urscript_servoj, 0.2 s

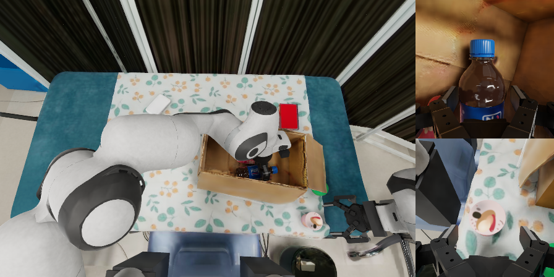R joints -16 9 -32 -145 28 115 148, 258 -425 87, -8 64 -77, 99 13 0, 80. L joints -1 51 -46 -101 19 129 -17, 424 -209 44, -33 -17 -93, -92 -16 36, 66. Camera 244 -14 848, 36 2 -93, 4 -100 0
servoj([-0.2810, 0.1546, -0.5540, -2.5391, 0.4939, 1.9986, 2.5783]) # right
rq_move(16) # right
servoj([-0.0213, 0.8875, -0.7953, -1.7647, 0.3229, 2.2555, -0.2910]) # left
rq_move(58) # left

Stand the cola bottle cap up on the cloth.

servoj([-0.2813, 0.1503, -0.5564, -2.5398, 0.4921, 1.9947, 2.5798]) # right
rq_move(15) # right
servoj([-0.0634, 0.8849, -0.7623, -1.7156, 0.3462, 2.1509, -0.3020]) # left
rq_move(57) # left
